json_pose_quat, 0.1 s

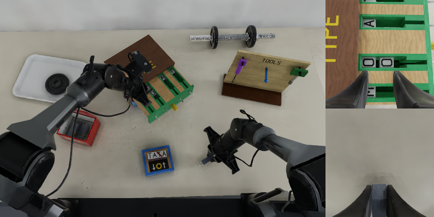R 161 -185 31, -13 22 -97, -88 -47 1, 16. L 370 44 154, 28 -41 -87, -81 -58 2, 29. Camera -1 -4 865, 38 -2 -92, -3 -100 1
{"right": {"position": [0.161, -0.185, 0.031], "rotation": [0.061, -0.850, 0.511, 0.114], "gripper": 0.016}, "left": {"position": [0.370, 0.044, 0.154], "rotation": [0.125, 0.861, -0.440, 0.224], "gripper": 0.029}}

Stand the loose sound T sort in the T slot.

{"right": {"position": [0.166, -0.184, 0.038], "rotation": [0.065, -0.852, 0.507, 0.112], "gripper": 0.006}, "left": {"position": [0.369, 0.044, 0.155], "rotation": [0.126, 0.861, -0.439, 0.223]}}
